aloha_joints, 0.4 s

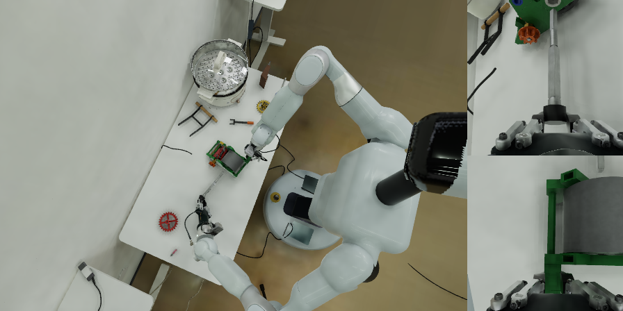R joints 42 69 -120 99 91 -21 -3, 422 -81 45, 8 24 -97, 96 -30 1, 20. L joints 16 -37 46 -68 9 -29 16, 577 205 45, 44 -66 -60, -67 20 -71, 28. Camera 390 213 1336, 9 -21 -97, -93 -37 0
[0.285, -0.646, 0.800, -1.191, 0.156, -0.509, 0.288, 0.30, 0.735, 1.211, -2.087, 1.722, 1.591, -0.359, -0.053, 0.22]

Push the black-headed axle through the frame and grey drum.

[0.288, -0.648, 0.802, -1.228, 0.157, -0.473, 0.288, 0.00, 0.738, 1.210, -2.087, 1.722, 1.591, -0.359, -0.056, 0.00]
